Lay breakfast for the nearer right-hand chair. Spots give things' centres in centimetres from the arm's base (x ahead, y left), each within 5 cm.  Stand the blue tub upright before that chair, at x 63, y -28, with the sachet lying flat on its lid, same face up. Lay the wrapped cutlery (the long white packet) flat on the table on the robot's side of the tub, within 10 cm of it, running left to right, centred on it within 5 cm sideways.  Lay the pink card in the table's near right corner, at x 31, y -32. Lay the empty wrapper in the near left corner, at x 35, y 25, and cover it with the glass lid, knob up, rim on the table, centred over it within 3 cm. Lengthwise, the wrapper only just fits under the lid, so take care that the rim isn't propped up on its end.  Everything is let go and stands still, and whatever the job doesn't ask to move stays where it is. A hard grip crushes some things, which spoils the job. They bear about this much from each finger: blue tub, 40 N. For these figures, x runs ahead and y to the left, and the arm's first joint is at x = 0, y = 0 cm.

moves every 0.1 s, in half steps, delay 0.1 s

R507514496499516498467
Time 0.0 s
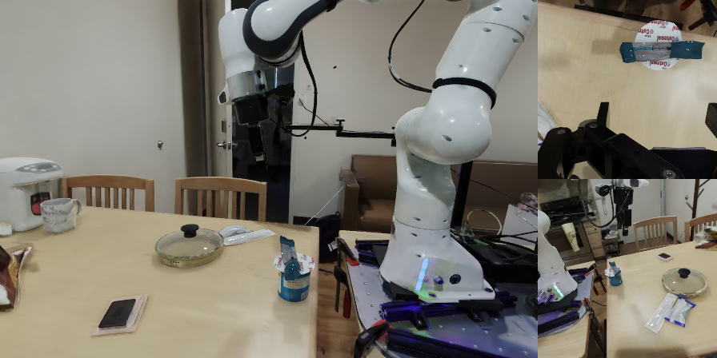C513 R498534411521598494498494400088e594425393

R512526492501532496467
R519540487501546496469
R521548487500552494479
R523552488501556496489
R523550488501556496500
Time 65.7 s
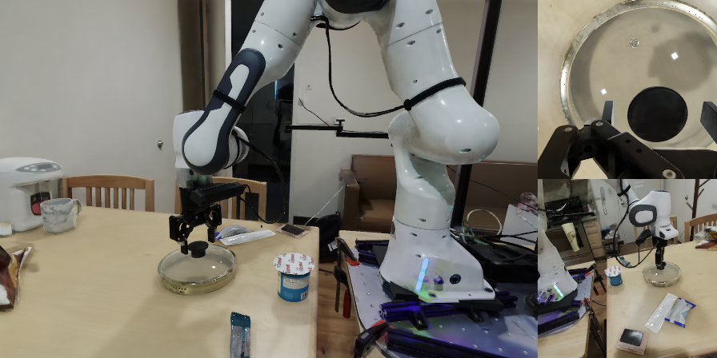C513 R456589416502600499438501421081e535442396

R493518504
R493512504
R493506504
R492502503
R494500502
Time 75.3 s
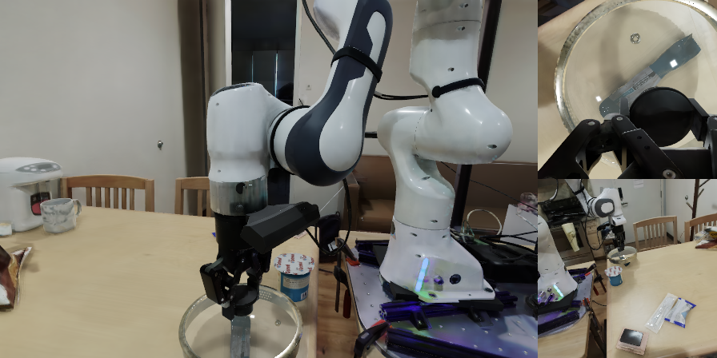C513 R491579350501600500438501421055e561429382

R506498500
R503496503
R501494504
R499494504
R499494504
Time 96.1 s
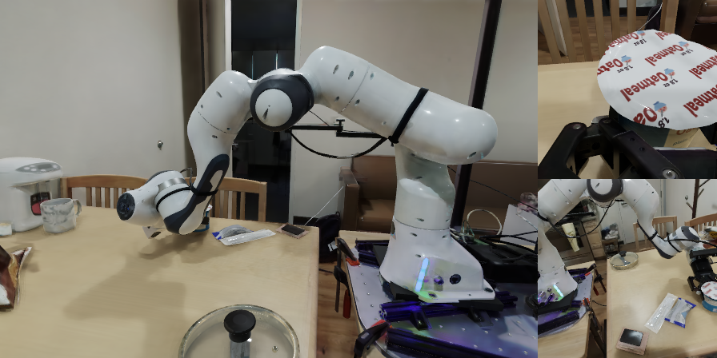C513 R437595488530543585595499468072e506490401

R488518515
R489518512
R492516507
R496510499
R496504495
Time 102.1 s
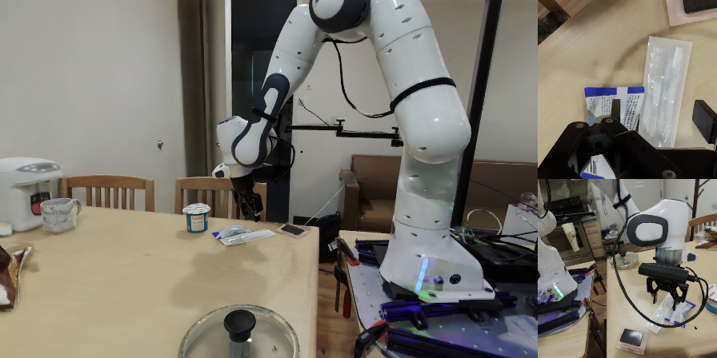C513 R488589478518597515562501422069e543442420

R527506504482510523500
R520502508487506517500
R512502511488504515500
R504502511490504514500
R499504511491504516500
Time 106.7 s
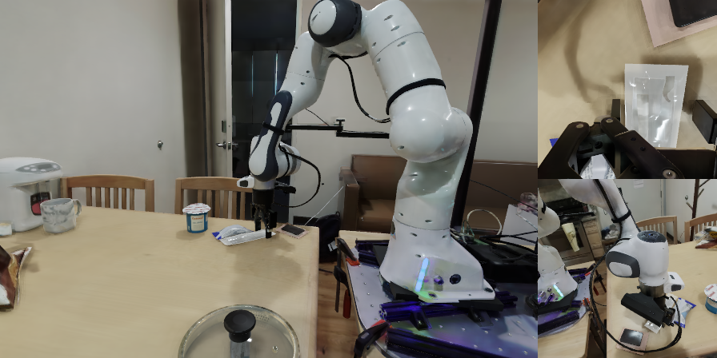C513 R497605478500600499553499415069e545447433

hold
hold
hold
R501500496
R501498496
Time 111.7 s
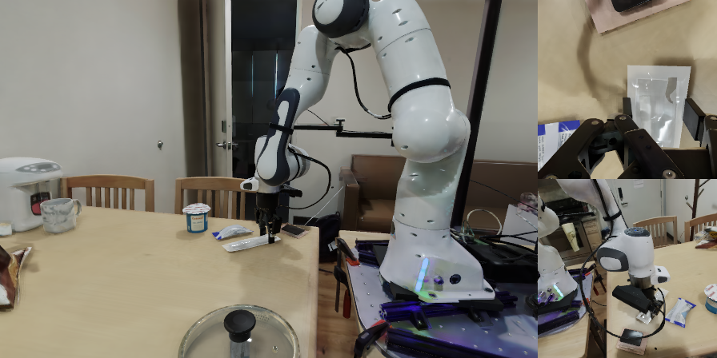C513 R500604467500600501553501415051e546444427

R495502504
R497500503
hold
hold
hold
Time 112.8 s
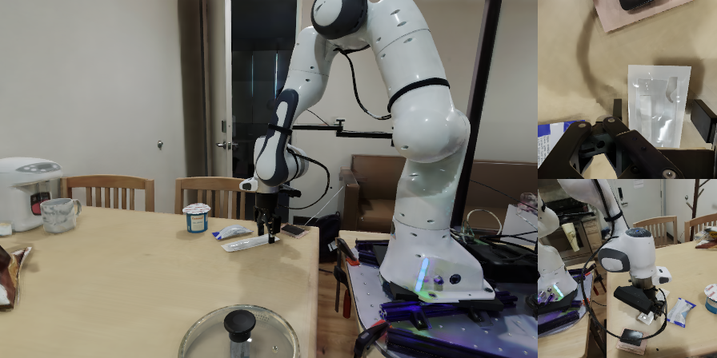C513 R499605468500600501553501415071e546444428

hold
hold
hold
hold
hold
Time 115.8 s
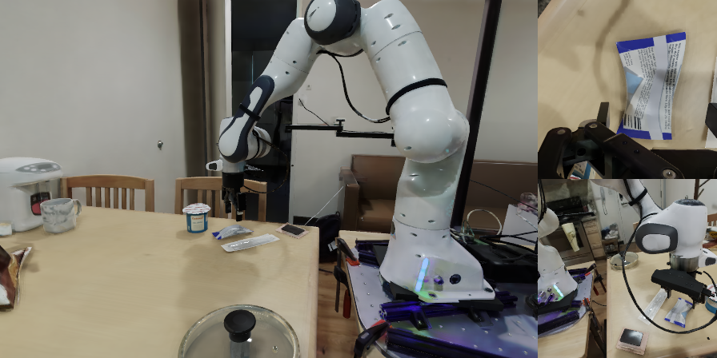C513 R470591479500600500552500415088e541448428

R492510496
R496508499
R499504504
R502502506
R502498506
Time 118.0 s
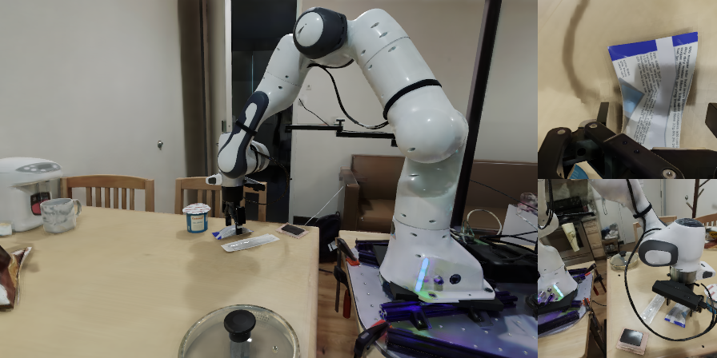C513 R470604478501600499551498414088e535455431

R494510506
R494506506
R494504506
R495504504
R497504503
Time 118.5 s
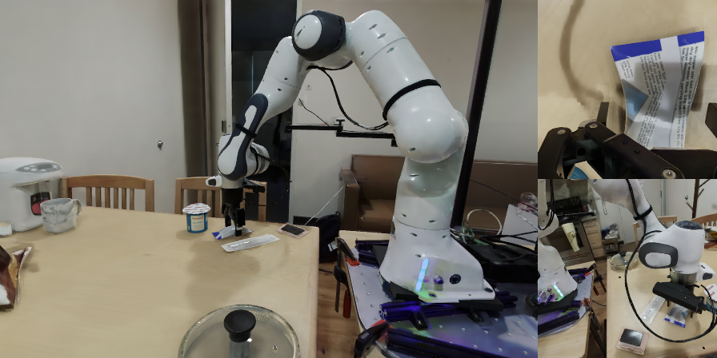C513 R469605479500600500551500414088e535455432

hold
hold
hold
hold
hold
R502498499500500500460
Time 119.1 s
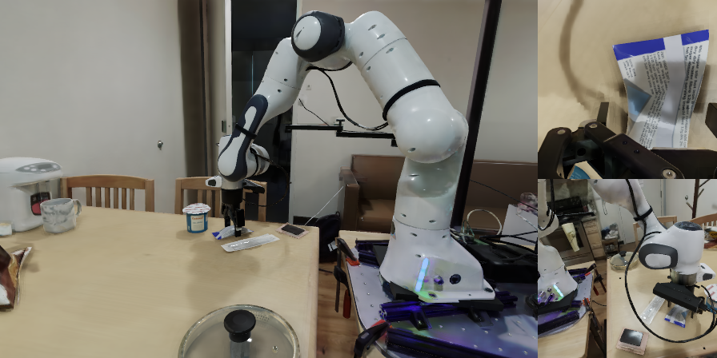C513 R469605479500600500551500414088e535456432

R502498499500500500460
R502498499500500500460
R502498499500500500460
R504498499499500498460
R504500499499500498460
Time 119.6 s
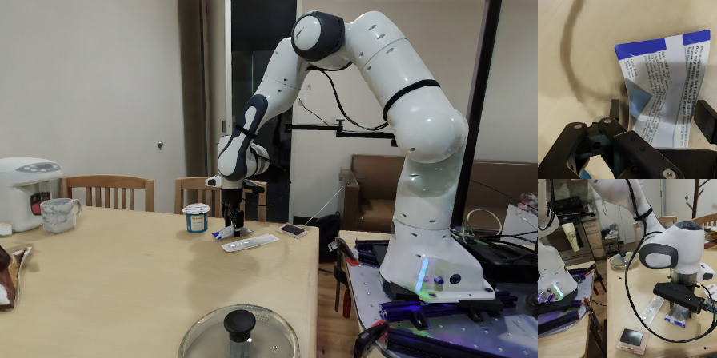C513 R469605479500600500552500414071e535456432

R504500499499500498460
hold
hold
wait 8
R501472497
R501446497
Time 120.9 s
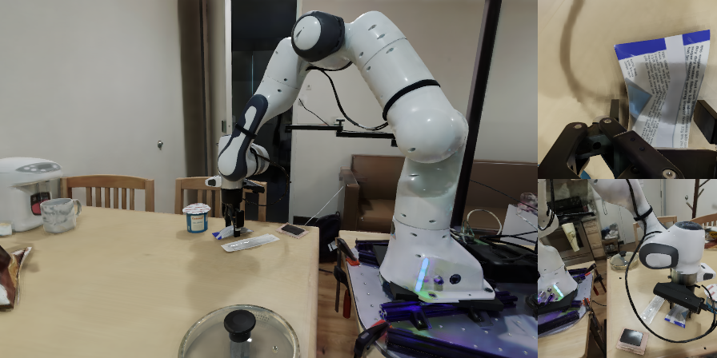C513 R469605479500600500552500414071e535455431

R499402498
R497362499501500502460
R487336500501500504460
R480326498501500504460
R458364499499500504460
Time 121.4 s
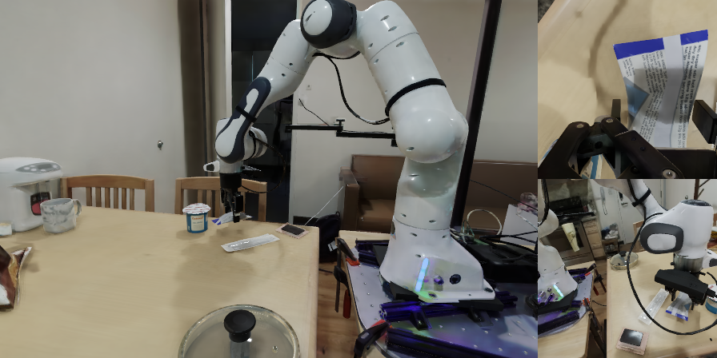C513 R468586481502600500552499414068e540448428

R433406501
R422448505
R404482509
R394498517
R393508519
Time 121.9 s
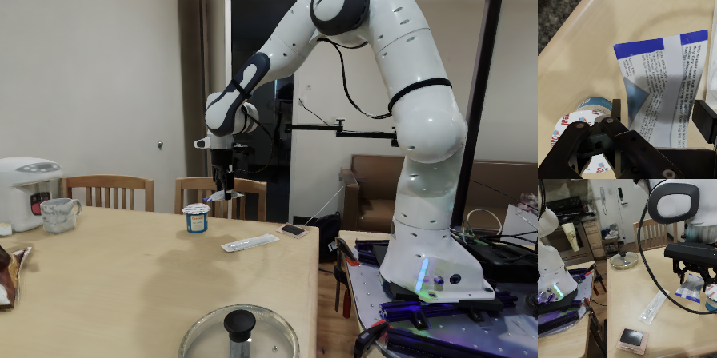C513 R459572483502600501552500415068e541446424

R387514523
R386516524497502505490
R390516524497502505490
R413512517
R432526512
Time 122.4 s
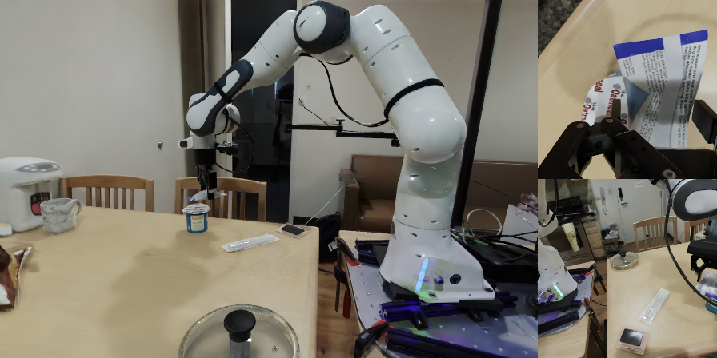C513 R444574486502600501552500415068e533454428

R448534509
R456538508
R460536507
R461530505
R463524504
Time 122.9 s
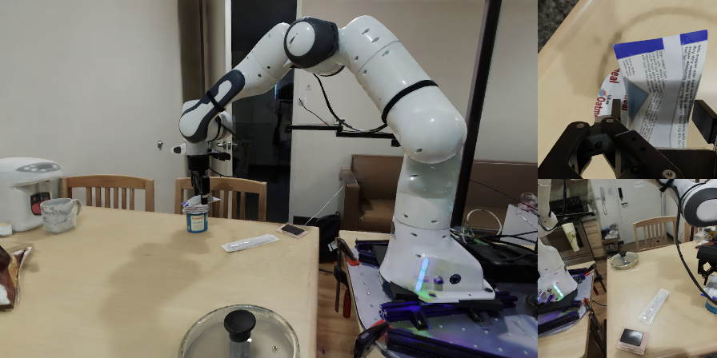C513 R439580488503600500552499415068e529460430

R467516503500502506490
R471514501500502506490
R475514500500502506490
R477518501500502506490
R477518501500500506490
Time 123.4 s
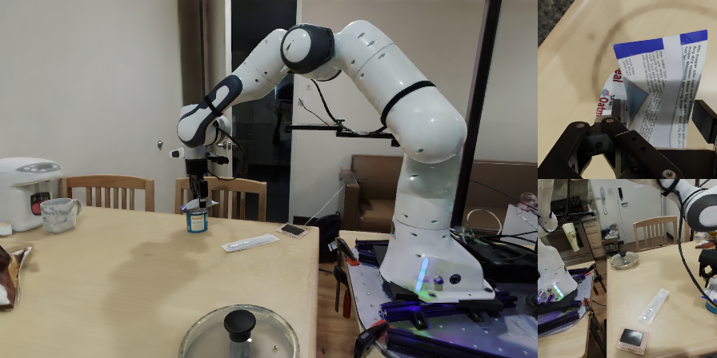C513 R438582488503600500552498415068e527463431

R475514502500500506490
R474510504501500508490
R474506504501500508490
R476506504501500508490
R476506504501500508490
R476506504501500508490
R477506501500500506490
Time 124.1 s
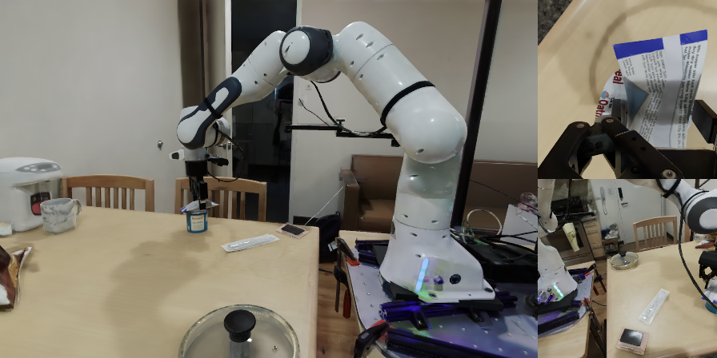C513 R437584488502600500552499415068e527464431

R483504499
R489504499
R496504499
hold
hold
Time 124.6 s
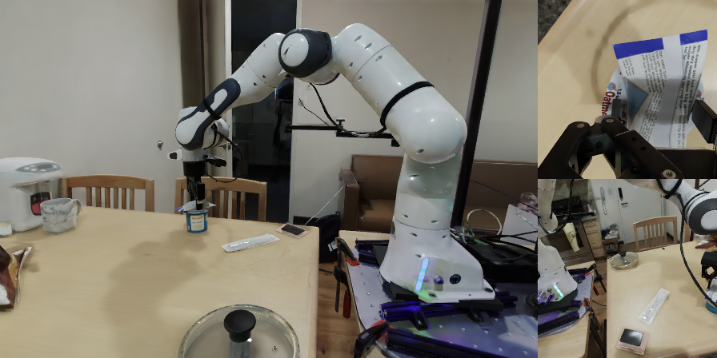C513 R435584488501600500552500415068e526465432

hold
hold
hold
hold
R501502497500500500520
R501502497500500500520
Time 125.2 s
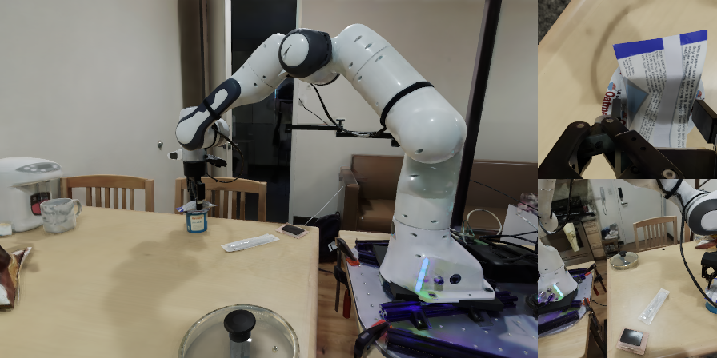C513 R435584488500600500552500415068e526465432

R501502497500500500520
R502498499500502500514
R503492501500502500505
R501488502
R501488502
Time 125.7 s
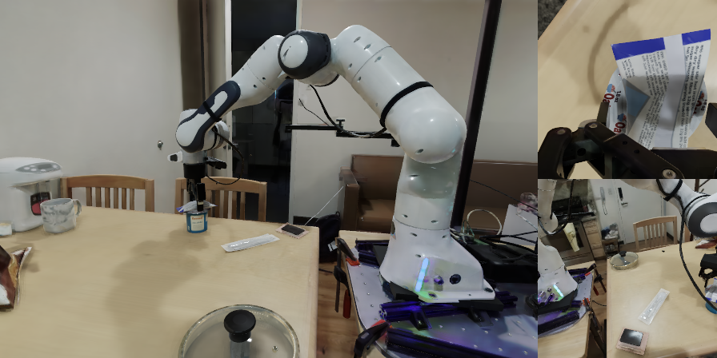C513 R435586488500600500552500414088e526466432

R503488501
R504490499
R506492498
R506494498
R508496497
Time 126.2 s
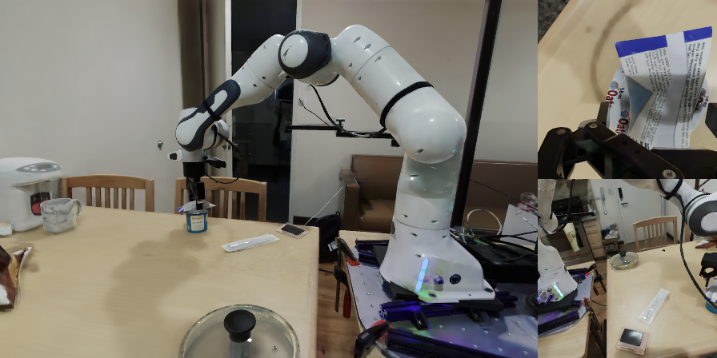C513 R434584488499600500551500414088e526466432

R508498497
R508500497
R508500497
R508500497
R508500497
R506500498
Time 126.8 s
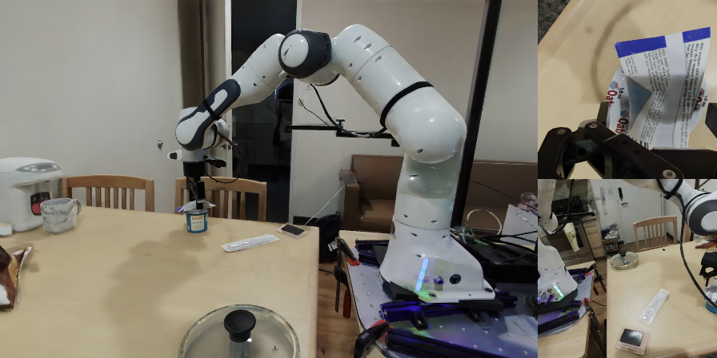C513 R435584488500600500551500414088e526465432

R503500497
hold
hold
hold
hold
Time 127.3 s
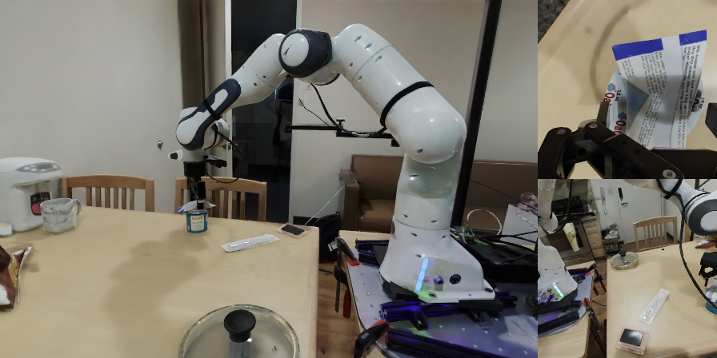C513 R435584488500600500551500414088e527464432

hold
R503468497
R508434491
R529428473
R550436454
R561456444
R571482436
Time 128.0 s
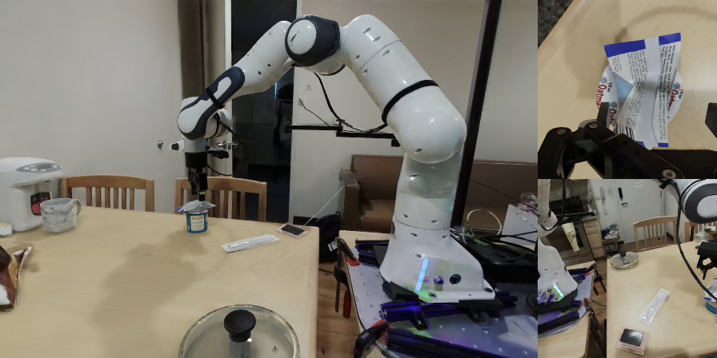C513 R440574484501600499551499414088e531457429

R573500433501498502500
R564510440
R564518439504498505481
R561522437504498507481
R554520442504498507484
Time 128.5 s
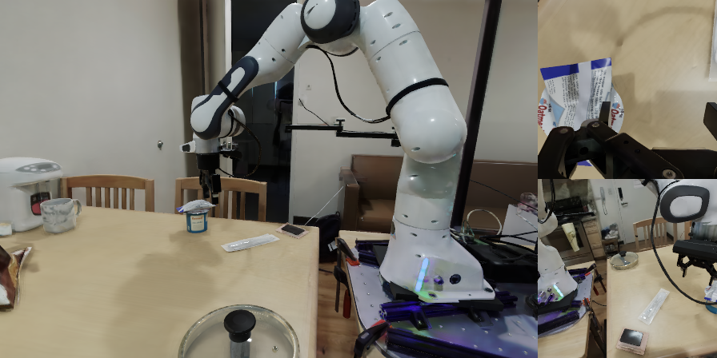C513 R454576473503600499552497415076e538447423

R552524442504498507493
R553528444504498507500
R547526451504498507500
R544532449504498505500
R541532452504498505500
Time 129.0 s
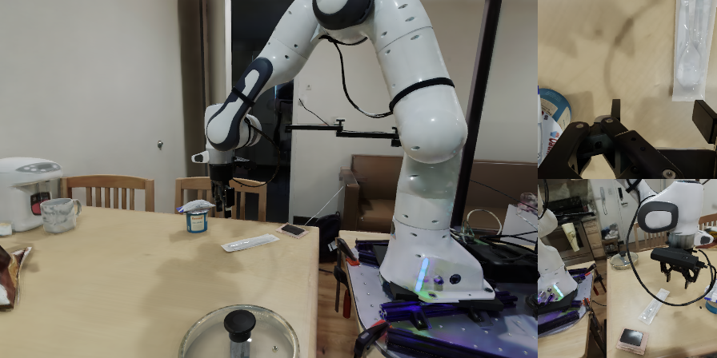C513 R466583463503600499552497415069e543442419

R534532457504498507500
R518520471504498507500
R509518478504498507500
R501516485504498507500
R496516489504498507500
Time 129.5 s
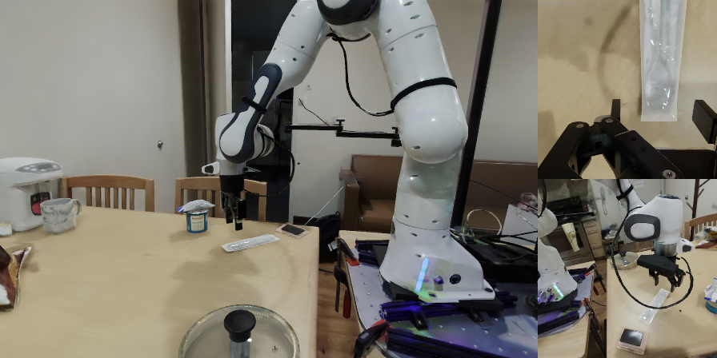C513 R474590456503600498552497415069e544441418

R492516490504498507500
R489514493504496507500
R485512494504496507500
R484512497504496507500
R484514497504496507500
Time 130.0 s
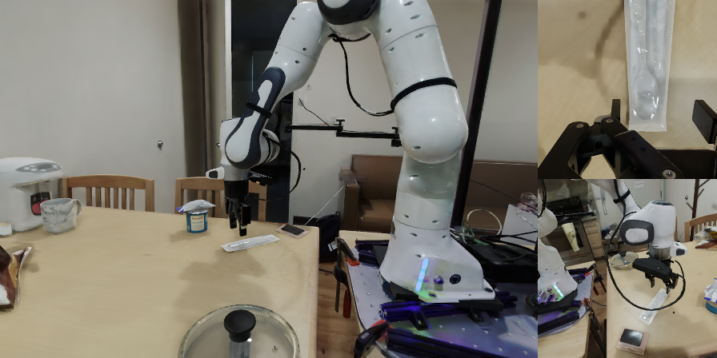C513 R477592453503600498552497415069e544441418

R482514498504496507500
R480512498504496505500
R475508502504498505500
R472506505504498507500
R471504508504498507500
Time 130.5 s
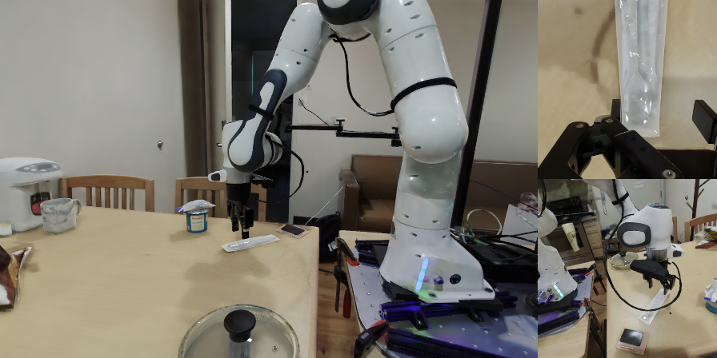C513 R479594452503600498552497415069e544441418

R471504508504496507500
R473504507504496505500
R477506506503496503500
R480506504
R484506503
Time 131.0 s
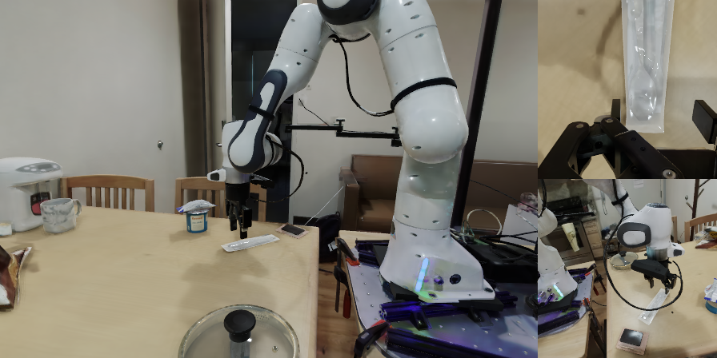C513 R477594452501600500553500415069e543441418

R487504504
R493504504
R497502503
hold
hold
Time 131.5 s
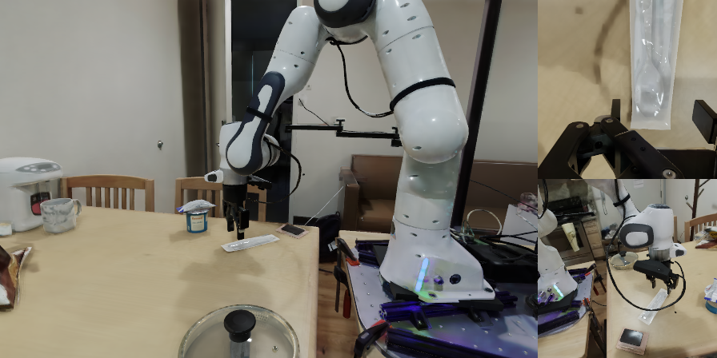C513 R475595453500600500553500415069e542442418

R504498499
R504498499
R504498499
R504498499
R504498499
R504498499
R504498499
R504498499
R504498499
R504498499
R504498499
R504498499
R503506497
R501514497
R501528497
R501540497
R499542498
R494542500
R489538504
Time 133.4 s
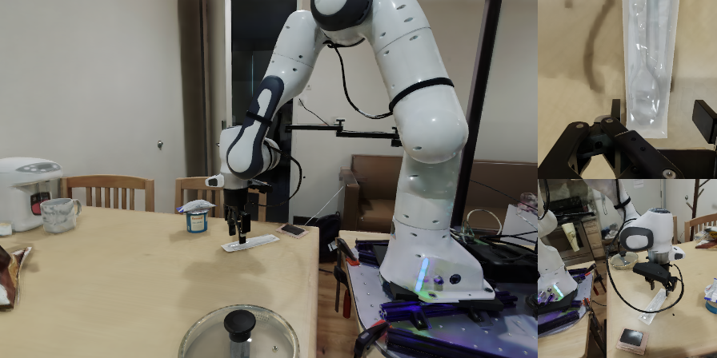C513 R477599452502600499553498415069e540444419

R485534507
R484528510
R482526510
R482526510
R482524510
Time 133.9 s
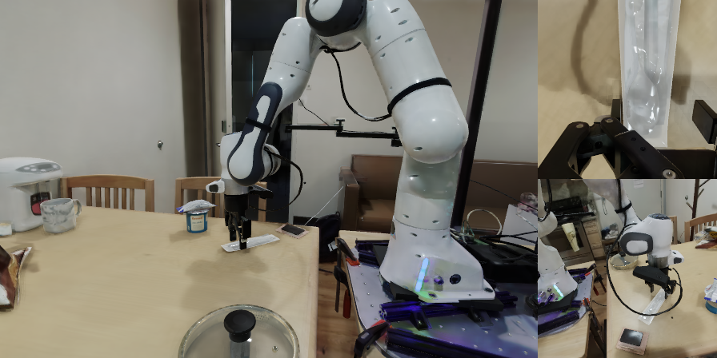C513 R477602451502600499553498415069e538446421

R485524511
R485520511
R485516511
R485512511
R485510511
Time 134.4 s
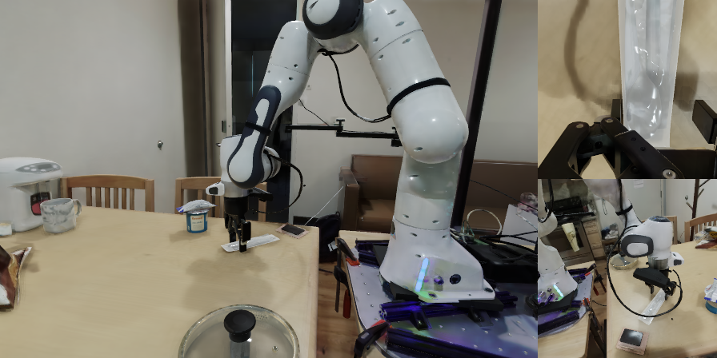C513 R476604451502600499553498415069e537447422

R489510510
R492508507
R497506503
hold
hold
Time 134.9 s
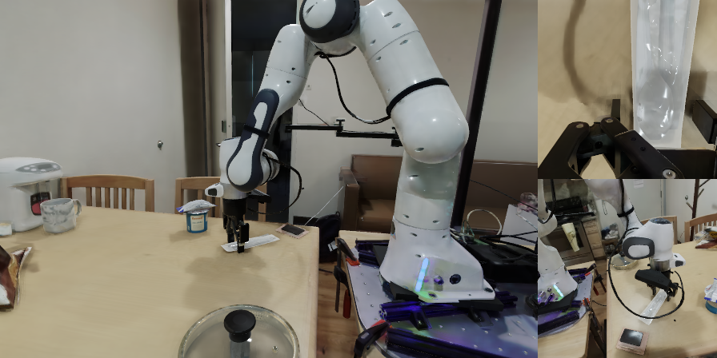C513 R475606453500600500553500415069e536448422

hold
hold
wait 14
R501496497500500500460
R501496497500500500460
R501498497500500500460
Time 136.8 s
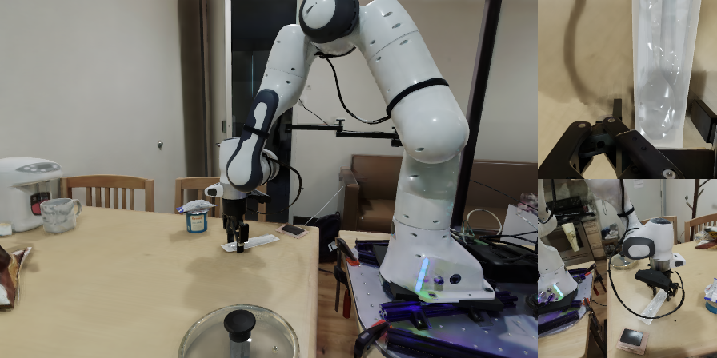C513 R474605453500600500553500415056e536448422

R504502494500500500460
R506504494499500498460
R507506496499500498460
R507506496499500498460
R507506496499500498460
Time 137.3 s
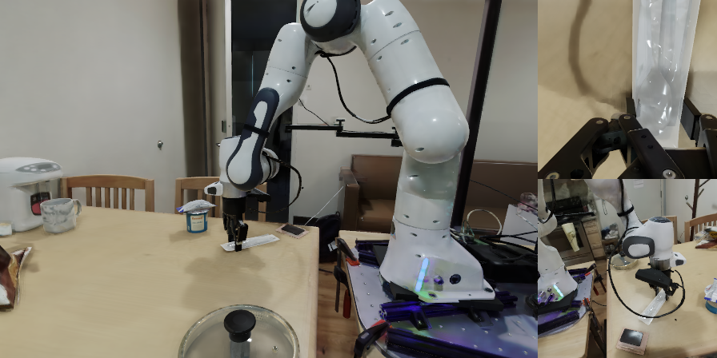C513 R474605453500600501553501415045e536448421

R507506496
R507506496
R507506496
R507506496
R501480497
R498454501
R487448506499482498490
R477442514500466500490
R467452520498452501490
R460464526497444499490
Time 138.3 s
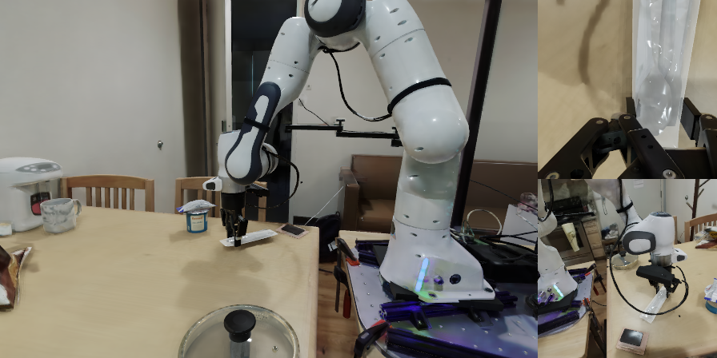C513 R472599453500600501562501422045e538446421

R455478534497442499490
R451486537497440499490
R447494537497440499490
R445502537497440499490
R443510536496440499490
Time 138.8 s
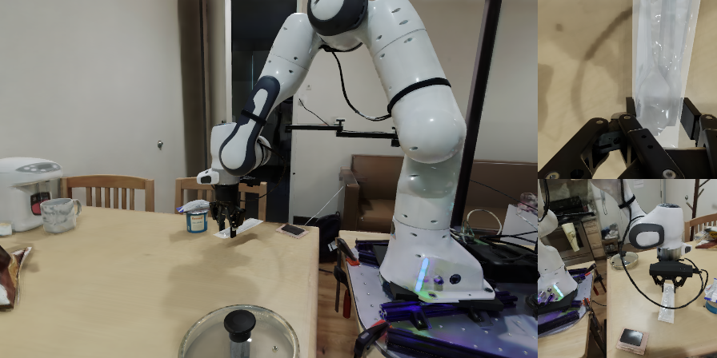C513 R466595458500600502585501448045e539446423

R441512537496440499490
R441518539496440499490
R441520539496440499490
R448528534496454499490
R455532528496470499490
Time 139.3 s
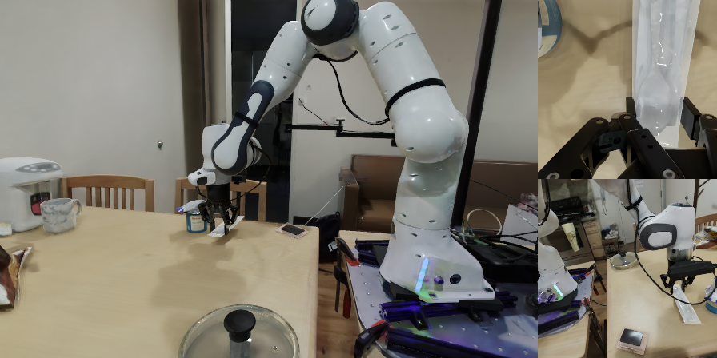C513 R459597462500600502598500479045e537451428

R463534523496482501490
R468532519496486501490
R472524518496490501490
R473520515496492501490
R477520514496494501490
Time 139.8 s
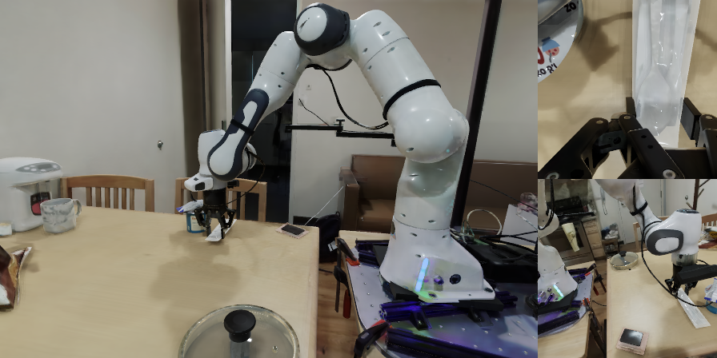C513 R456602464501600501599499486045e534455430

R479522513496494501490
R481522513496494501490
R481518513497494503490
R481512513499494503490
R482508515
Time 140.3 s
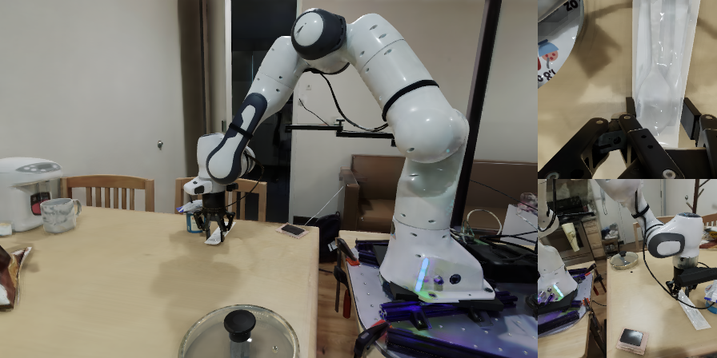C513 R456604464501600501599499486045e533457431

R482504515
R481504513
R481504513
R483506512
R488506508
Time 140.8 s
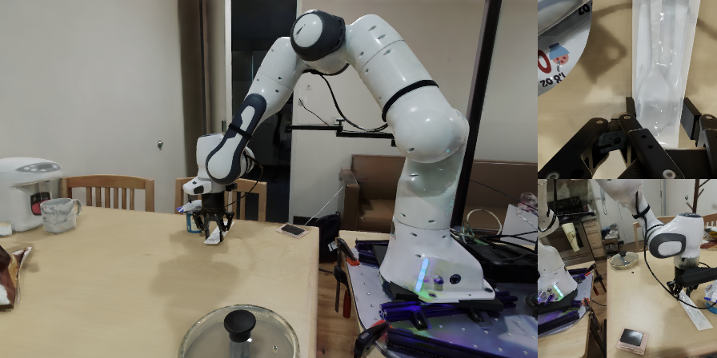C513 R454604465501600501599500488045e533458432

R492504503
R497502499
R501502496
R503502495
R503502495
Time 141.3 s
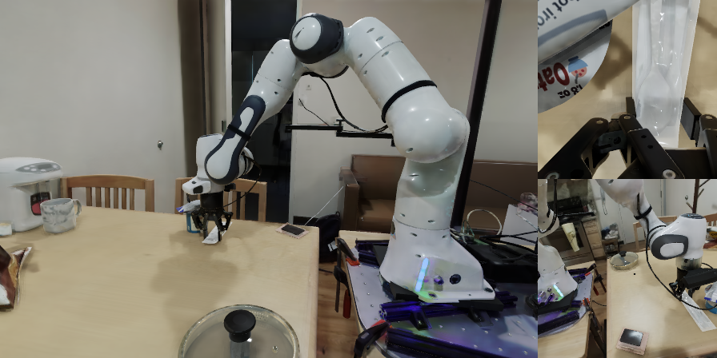C513 R453605466500600501599500489045e532459433

R503502497
R503502497
R503502497
R503502497
R503502497
R503502497
R503502497
R503502497
R503502497
R503502497
R503502497
R503502497497502499520
R503502497497502499520
R503502497497502499520
R502500499500502500513
R501478502
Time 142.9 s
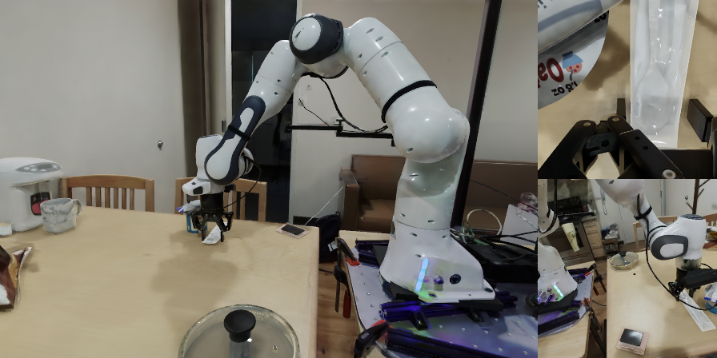C513 R454605465500600500599500489065e533459433

R499456503
R499422503
R501390504
R504362505
R508348504
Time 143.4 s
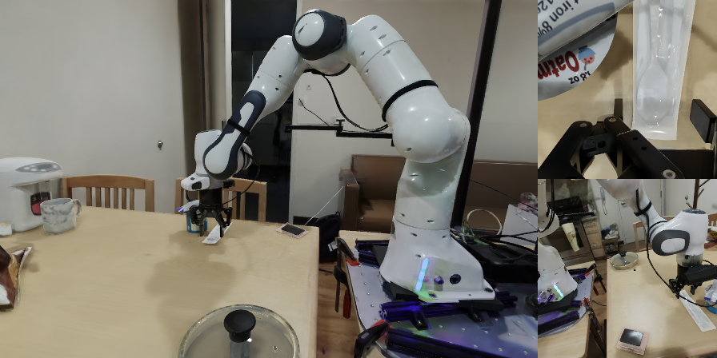C513 R452597465500600500599500488065e535455432

R513380500
R518420496
R521458493
R519480494
R517486494
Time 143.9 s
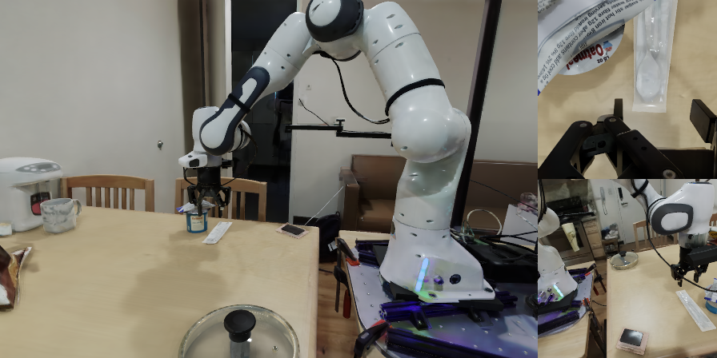C513 R452584466501600500599499488065e540448428

R510484499
R506482500
R501484502
R500490500
hold
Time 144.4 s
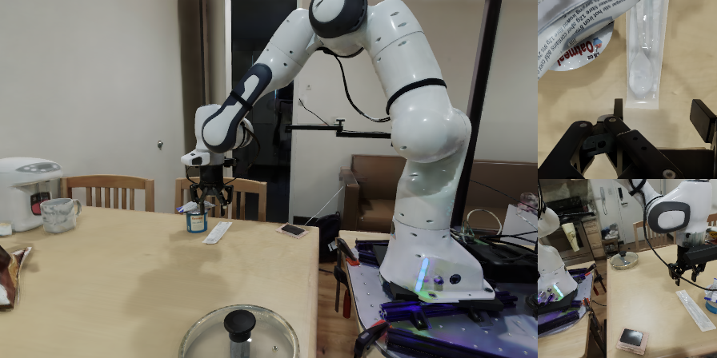C513 R454582465500600500599500488065e542447427

R498504501
R496506501
R496506501
R494506502
R494506502
R494504502
R494504502
R494504502
R494504502
R494504502
R494504502
R494502502
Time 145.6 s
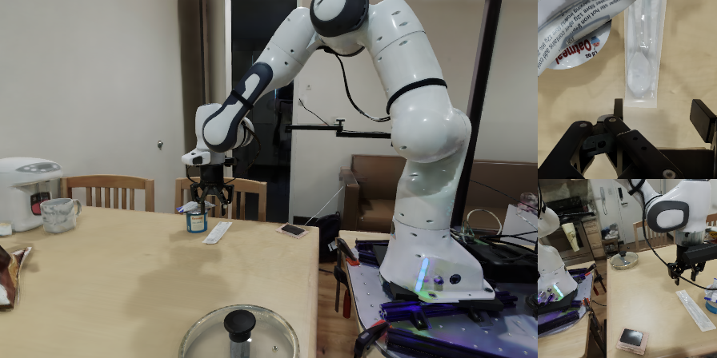C513 R454582465500600500599500488065e542446427

R494502502
R495500504
R497500503
hold
hold
